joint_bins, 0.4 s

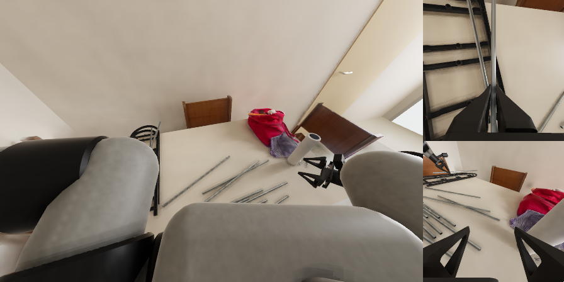R joints -4 97 -53 -93 64 -61 -43, 365 -364 135, 62 73 -28, 78 -62 8, 86. L joints -12 98 -41 -113 97 10 -2, 422 399 77, 57 -17 -80, 8 -96 26, 9. Torso joints 685. Base. Camera 68 61 599, 69 0 -72, 2 -100 2

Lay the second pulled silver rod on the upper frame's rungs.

137 118 132 151 181 119 93 246 127 128 124 133 150 122 138 0 128 128 128 128
